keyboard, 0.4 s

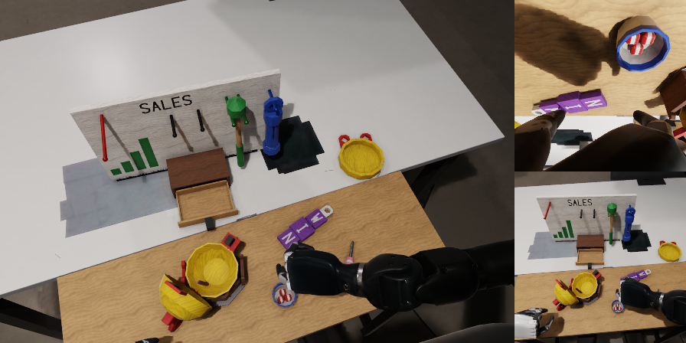R 78 789 256, -14 87 47, -95 0 -30, 67, tips -31 69 171, -32 150 178, -32 98 117, -52 101 114, -69 103 109. L -159 765 102, 41 51 75, 87 2 -49, 23, tips -7 89 173, -7 134 184, 6 98 122, 25 101 123, 44 103 122. Camera 862, 0 87 50, 100 0 0

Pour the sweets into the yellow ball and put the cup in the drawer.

R> z4 L> a8 f26 w14 i6 l4 z7
